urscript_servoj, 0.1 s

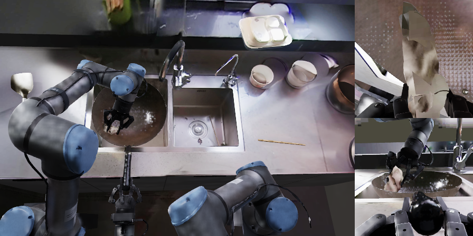R joints 24 -138 -93 -130 24 180, 158 117 259, 100 0 0, 0 -100 0, 36. L joints -112 -128 -88 -101 97 -29, 384 187 235, -63 38 -68, -10 -90 -42, 41. Camera 0 0 1396, 36 -9 -93, -4 -100 8
servoj([0.4239, -2.4122, -1.6185, -2.2664, 0.4231, 3.1363]) # right
rq_move(149) # right
servoj([-1.9544, -2.2326, -1.5327, -1.7681, 1.6982, -0.5031]) # left
rq_move(135) # left

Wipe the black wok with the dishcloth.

rq_move(255) # right
servoj([-1.9487, -2.2090, -1.5691, -1.6820, 1.7091, -0.5599]) # left
rq_move(249) # left
